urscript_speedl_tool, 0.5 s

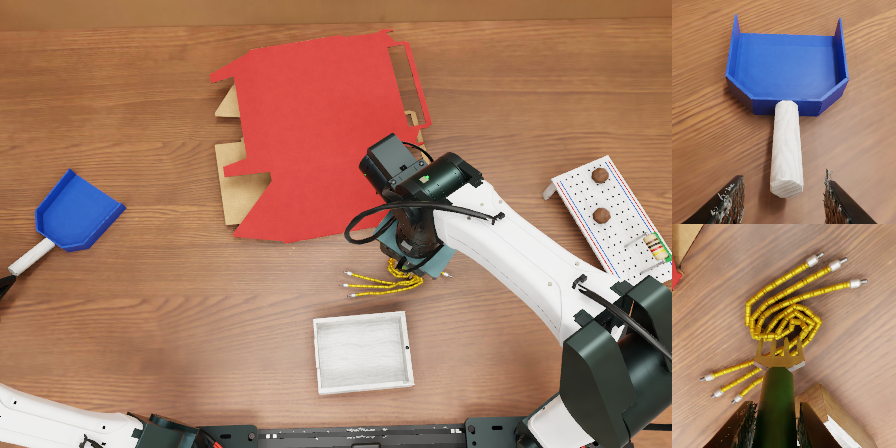R 106 801 233, -1 100 -1, 81 0 -59, 17. L -517 848 218, 49 53 69, 82 -1 -57, 39. Camera 910, 0 94 33, 100 0 0

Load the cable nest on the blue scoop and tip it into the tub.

speedl(in_tool([0.000, 0.000, 0.001, 0.00, 0.00, 0.00]), a=5) # right
rq_move(255) # right
speedl(in_tool([0.000, 0.000, 0.000, 0.00, 0.00, 0.00]), a=5) # left
rq_move(148) # left
